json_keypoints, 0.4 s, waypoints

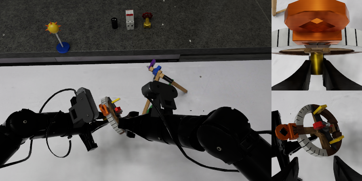R 239 -18 269, 35 60 -72, 8 -79 -61, 43. L 281 61 193, 32 -67 -67, -92 -39 -5, 16. Camera 91 -23 710, 48 -2 -88, -5 -100 0
{"right": {"points": [197.2, -89.9, 355.5, 236.9, 6.4, 288.0, 241.7, -43.4, 249.4]}, "left": {"points": [242.3, 141.7, 273.6, 264.1, 54.3, 192.3, 296.9, 68.1, 194.1]}}

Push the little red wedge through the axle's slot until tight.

{"right": {"points": [191.2, -90.3, 355.0, 232.3, 4.3, 285.8, 256.7, -48.0, 258.3]}, "left": {"points": [229.7, 136.8, 276.7, 268.8, 53.2, 199.3, 284.4, 65.5, 196.6]}}
